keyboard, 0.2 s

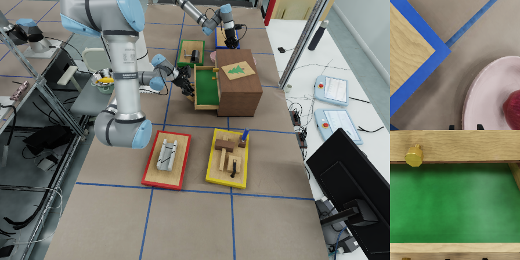R -4 916 932, 61 79 2, 1 1 -100, 40. L 319 944 1428, 30 89 -34, 60 -46 -65, 30. Camera 1006, 1 82 57, 100 -1 0

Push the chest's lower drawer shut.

R> d10 x1 L> x1
